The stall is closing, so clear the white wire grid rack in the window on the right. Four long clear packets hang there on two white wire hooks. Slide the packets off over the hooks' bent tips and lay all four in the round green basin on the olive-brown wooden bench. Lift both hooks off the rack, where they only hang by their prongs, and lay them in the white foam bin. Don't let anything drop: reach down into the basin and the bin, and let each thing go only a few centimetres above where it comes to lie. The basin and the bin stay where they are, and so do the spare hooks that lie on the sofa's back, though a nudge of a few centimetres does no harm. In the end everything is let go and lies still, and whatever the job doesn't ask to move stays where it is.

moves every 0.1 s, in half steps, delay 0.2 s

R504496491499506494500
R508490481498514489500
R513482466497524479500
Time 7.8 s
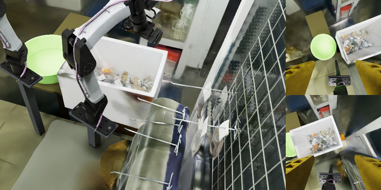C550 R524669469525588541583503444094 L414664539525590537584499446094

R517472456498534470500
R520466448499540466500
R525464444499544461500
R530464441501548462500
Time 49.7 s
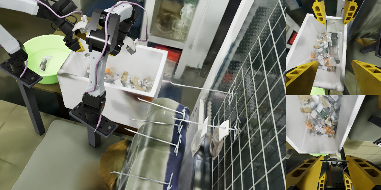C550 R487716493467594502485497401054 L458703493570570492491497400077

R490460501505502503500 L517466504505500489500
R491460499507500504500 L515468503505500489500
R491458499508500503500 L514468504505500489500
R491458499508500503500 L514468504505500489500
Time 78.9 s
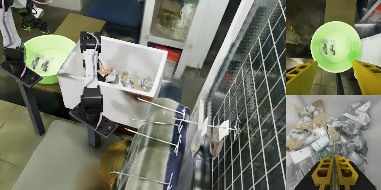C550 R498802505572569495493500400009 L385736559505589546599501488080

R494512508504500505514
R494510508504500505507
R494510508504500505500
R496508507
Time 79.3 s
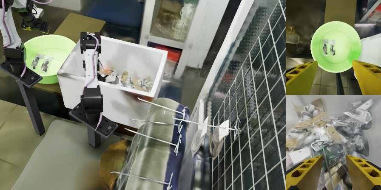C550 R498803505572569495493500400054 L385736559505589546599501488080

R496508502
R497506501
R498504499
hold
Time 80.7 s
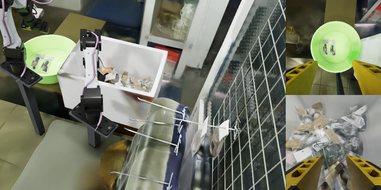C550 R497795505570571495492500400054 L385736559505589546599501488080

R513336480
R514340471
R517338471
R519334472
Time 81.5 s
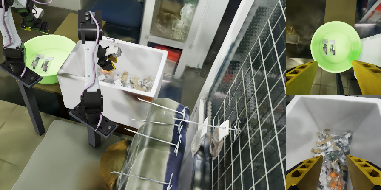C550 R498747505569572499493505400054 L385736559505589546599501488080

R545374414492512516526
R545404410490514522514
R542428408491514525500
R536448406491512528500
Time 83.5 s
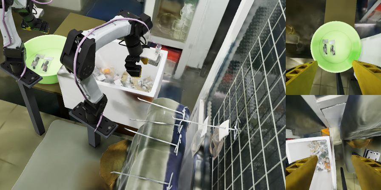C550 R527701448534594495464508407079 L385736559505589546599501488080

R514456432516490494500
R511454436515488488500
R515452438514488486500
R516446439515486481500
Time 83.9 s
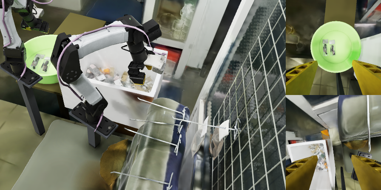C550 R530696435534594499461513409079 L385736559505589546599501488080

R520440441514486478500
R520436441512484474500
R519436446509482472500
R518436444505482470500
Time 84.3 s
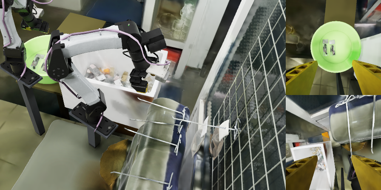C550 R533691422537593503460519411079 L385736559505589546599501488080

R518434444502482468500
R518432444500482464500
R518430444498482463500
R518430444494482462500
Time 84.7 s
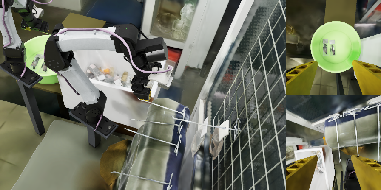C550 R535685409544589505461524411079 L385736559505589546599501488080

R520430444490482460500
R520430444488482461500
R523428441483484460500
R525422440477484458500
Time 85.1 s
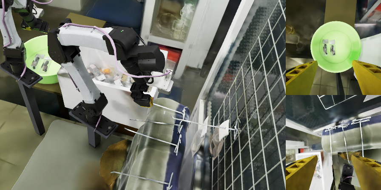C550 R536678397554584504464528411079 L385736559505589546599501488080

R526420438473486458500
R524418434468486457500
R523416433465488458500
R522414431461490457500
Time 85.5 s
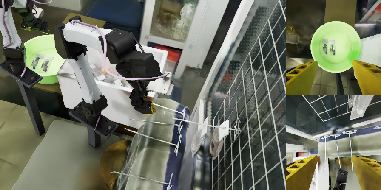C550 R538672385563578499468526409079 L385736559505589546599501488080

R519412431458490458500
R520414437459490461500
R520418444461490465500
R520424456466490468500
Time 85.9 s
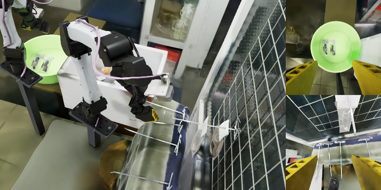C550 R539665372572569490470518406079 L385736559505589546599501488080

R515432469470492473500
R518440476475492476500
R521446483480492480500
R521450483483494482500
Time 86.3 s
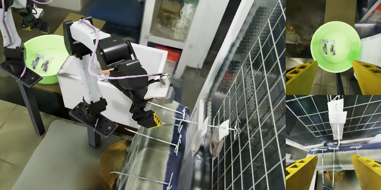C550 R541660364577562484472511405079 L385736559505589546599501488080

R519454482485494483500
R517454485485496483500
R517454485485496483500
R516452487485496483500
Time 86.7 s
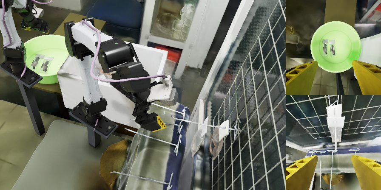C550 R543659361578560484473510404079 L385736559505589546599501488080

R514452490484496485500
R511454495484496485500
R507454500487496484500
R506456502487496484500
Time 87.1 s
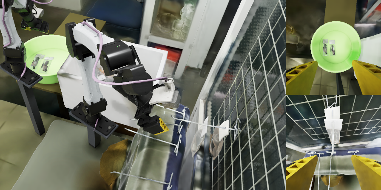C550 R544659359579560483473509404079 L385736559505589546599501488080

R506456502487496484500
R506456502486496486500
R505462503489496488500
R501468506491498489500
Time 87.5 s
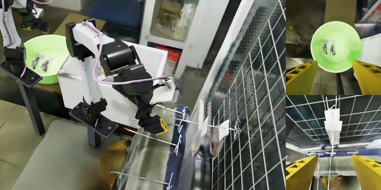C550 R545658359580558483474508404079 L385736559505589546599501488080

R499478504494498494500
R498490503
hold
R499508497
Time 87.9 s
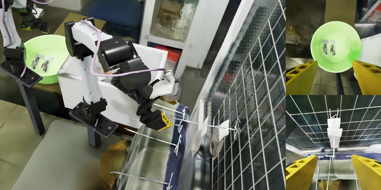C550 R546652359583552481476504403079 L385736559505589546599501488080

R499510497
R499510497
R501510498
R501510498
R500508500
R500506500
R499504502
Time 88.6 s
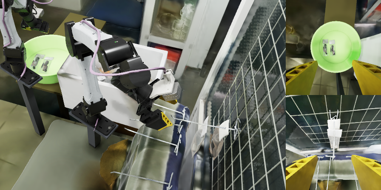C550 R546652359583552481476504403079 L385736559505589546599501488080

hold
hold
hold
R519504493499502502500
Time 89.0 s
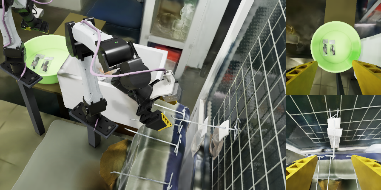C550 R546653359583553482476505403079 L385736559505589546599501488080

R539508488499502504500
R558510478500504507500
R571508473500508507500
R571504468500512507500
R566500469499512504500
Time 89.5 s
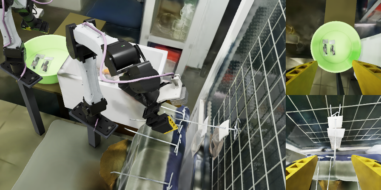C550 R551656359581557484477505403079 L385736559505589546599501488080

R548494472499512502500
R538494475497512501500
R535492480497510501500
R538490482497508498500
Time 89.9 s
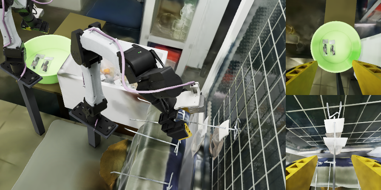C550 R561659355577561484475505403079 L385736559505589546599501488080

R533492483497508498500
R527494484499508497500
R523492487498506496500
R525488488498506496500
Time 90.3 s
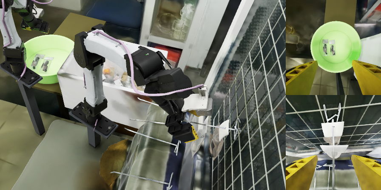C550 R565659354576562482474505404079 L385736559505589546599501488080

R527490489498504496500
R528490490498504496500
R524492489498504496500
R517490492498504496495
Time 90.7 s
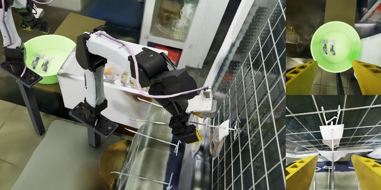C550 R568659353576563482473504404079 L385736559505589546599501488080

R513488492497504493495
R509486494497504493490
R509488494499504494490
R508490496499504494490
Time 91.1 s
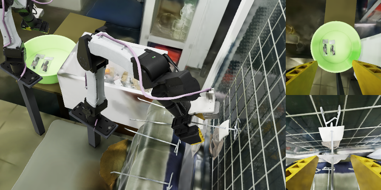C550 R569660352576563482473504404074 L385736559505589546599501488080

R508490496498504496490
R508490496498504496490
R505492496498502496490
R503494495499502497490
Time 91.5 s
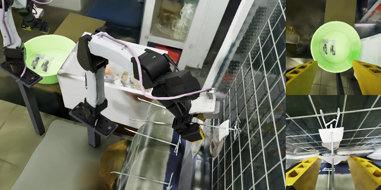C550 R570659352576562481472504404059 L385736559505589546599501488080

R502496497498502499495
R501498498498500499490
R501498498498500499495
R501498498498500499495
